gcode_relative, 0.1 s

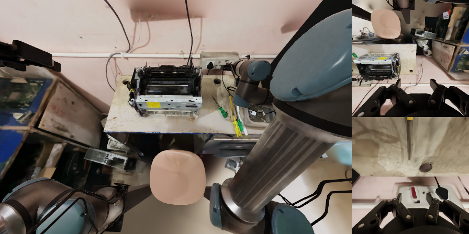R 728 -308 101, 77 0 -64, 0 100 0, 77. L 378 365 413, 46 1 -89, 0 100 1, 88. Camera 122 1 651, 43 2 -90, 2 -100 -1

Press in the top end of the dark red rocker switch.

T1 G91 G1 X0.7 Y0.0 Z-0.6 A0.0 B0.0 C0.0 S35.8
